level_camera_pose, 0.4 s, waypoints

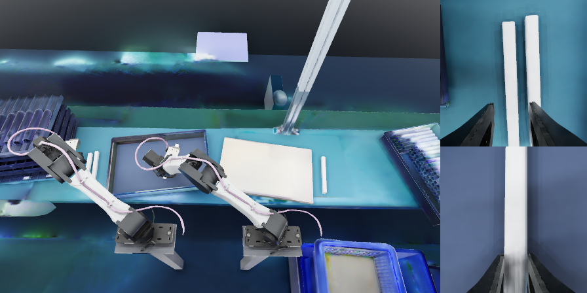R -233 1111 551, -7 83 55, 95 22 -21, 18. L -632 1041 522, -3 94 35, 99 -1 12, 28. Camera 1141, 1 86 51, 100 -2 0
R442778388493583555595522479018 L342760380497594535599499512028

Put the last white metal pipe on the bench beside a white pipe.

R441759388493583556595523478004
